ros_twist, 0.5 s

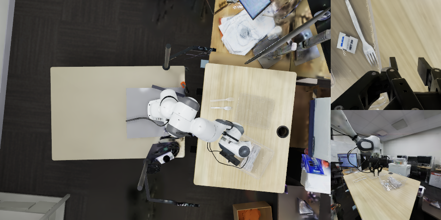R 421 -244 132, 3 1 -100, -79 62 -2, 34. Camera -66 0 2023, 2 0 -100, 100 -2 2

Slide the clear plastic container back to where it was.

twist: {linear: {x: 0.013, y: -0.044, z: -0.004}, angular: {x: -0.01, y: 0.00, z: 0.12}}
gripper: {position: 0.034}
